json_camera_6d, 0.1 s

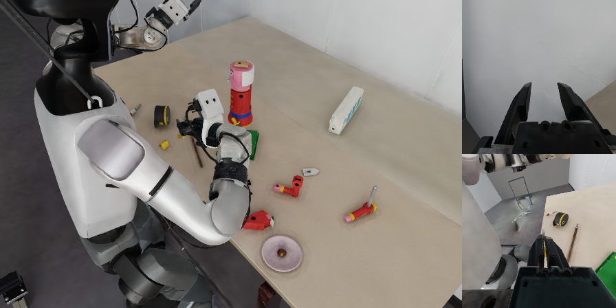R -114 -65 800, -75 -21 63, 66 -33 68, 3. L -92 -433 898, 67 -74 8, 64 62 45, 42. Camera 624, 0 -73 -69
{"right": {"position": [-0.114, -0.065, 0.800], "rotation": [-0.062, -0.921, -0.384, 0.659, -0.327, 0.677], "gripper": 0.003}, "left": {"position": [-0.092, -0.433, 0.898], "rotation": [0.386, 0.254, -0.887, 0.638, 0.621, 0.455], "gripper": 0.042}}

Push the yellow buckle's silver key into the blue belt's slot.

{"right": {"position": [-0.110, -0.076, 0.793], "rotation": [0.074, -0.903, -0.423, 0.685, -0.262, 0.680], "gripper": 0.000}, "left": {"position": [-0.123, -0.431, 0.907], "rotation": [0.415, 0.232, -0.880, 0.702, 0.534, 0.472], "gripper": 0.042}}
